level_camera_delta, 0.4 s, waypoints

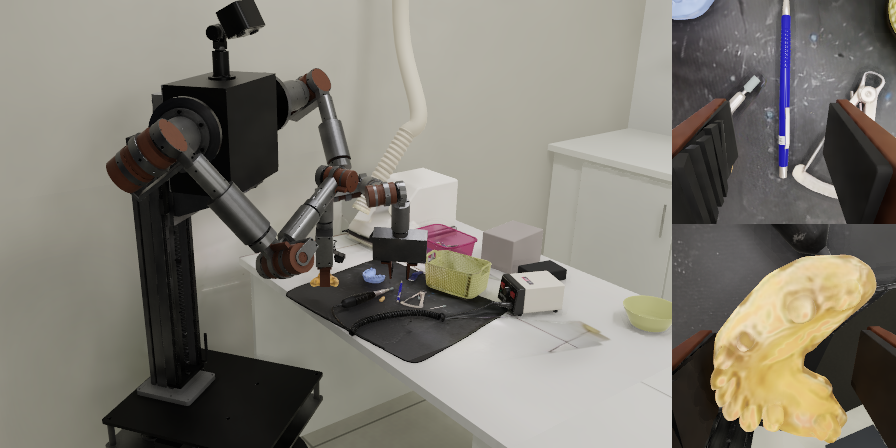R -29 779 1713, 1 100 0, 0 0 -100, 52. L 176 793 1775, 4 94 34, 99 1 -16, 38. Camera 870, 0 34 94, 100 0 0

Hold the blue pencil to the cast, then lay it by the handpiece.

R499501500500502501460 L501501499501499500498
